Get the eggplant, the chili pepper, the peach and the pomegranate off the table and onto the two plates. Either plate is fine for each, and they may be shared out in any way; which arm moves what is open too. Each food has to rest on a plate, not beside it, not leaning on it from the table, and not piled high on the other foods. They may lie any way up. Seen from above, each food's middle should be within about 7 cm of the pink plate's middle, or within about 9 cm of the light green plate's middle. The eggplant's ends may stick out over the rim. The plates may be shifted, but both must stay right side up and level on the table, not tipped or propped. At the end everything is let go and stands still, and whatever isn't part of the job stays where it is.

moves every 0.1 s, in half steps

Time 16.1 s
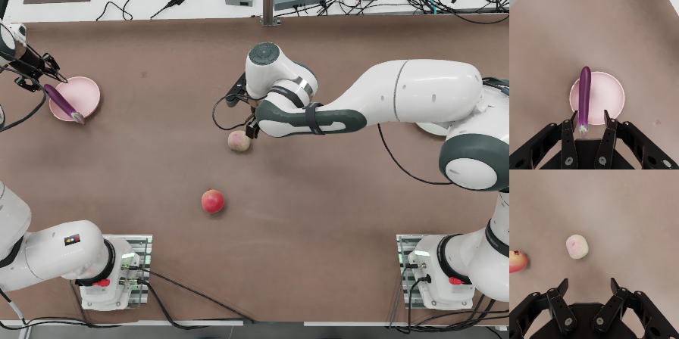C573 R498735356497600497553504584089e596625300 L315733400501600500563500578057e359614303

R361538498507466493500
R400546508507478493500
R434548513507488493500
R467536519507494493500
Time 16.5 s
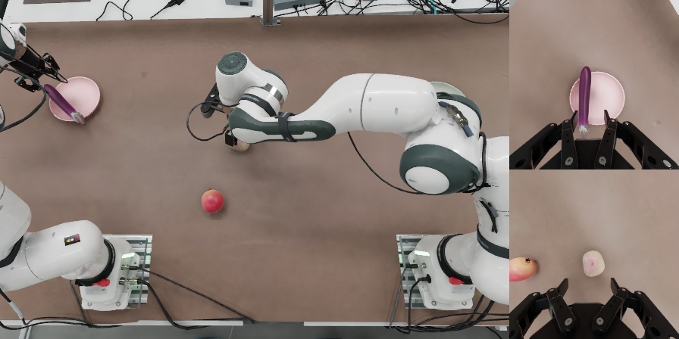C573 R482740354497600496544505590089e585638301 L315733400501600500563500578057e359614303

R489522521509498493500
R499510520509498493500
R504502515509498491500
R504502511509498491500
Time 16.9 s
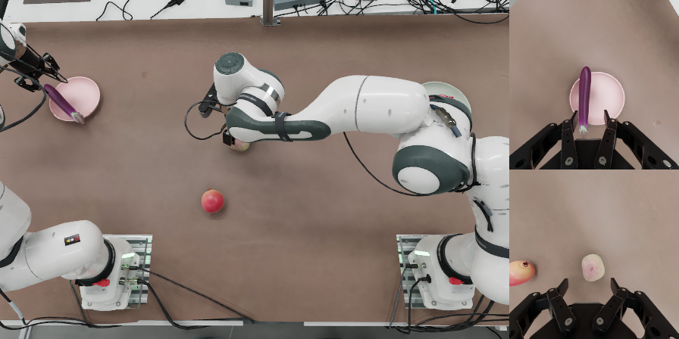C573 R481742355496600496544506590089e584642302 L315733400501600500563500578057e359614303

R504504511509498491500
R501506506509498493500
R499508504507500495500
R500506502
